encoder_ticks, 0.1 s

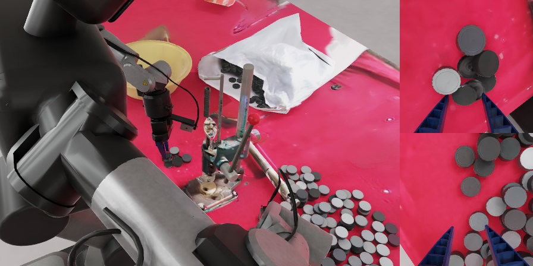R joints -41 -82 71 -101 97 -41 58, 297 -322 60, 7 21 -98, 89 -46 -4, 43. L joints -28 59 -58 -110 -121 -57 -111, 237 173 24, 0 -28 -96, -50 -83 24, 44. Camera 5 -554 863, 32 63 -70, 89 -45 0
1578,1115,2855,896,3150,1577,2707,43,1728,2715,1387,798,676,1398,784,44

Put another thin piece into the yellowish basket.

1664,1017,2863,739,3283,1708,2888,44,1729,2704,1382,812,669,1403,789,44
